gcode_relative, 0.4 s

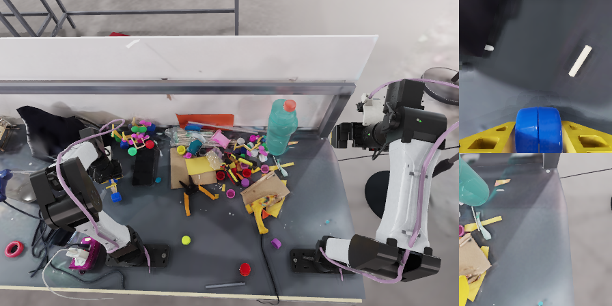R 275 -344 301, 46 1 -89, -1 -100 -2, 94. L 264 447 28, 6 15 -99, 42 -90 -11, 27. Camera -114 -22 892, 50 3 -87, 4 -100 -2

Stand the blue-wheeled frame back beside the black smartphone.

T1 G91 G1 X0.0 Y0.0 Z0.0 A0.0 B0.0 C0.0 S94.4
T2 G91 G1 X0.1 Y0.3 Z0.2 A-0.3 B-0.1 C-0.1 S23.4
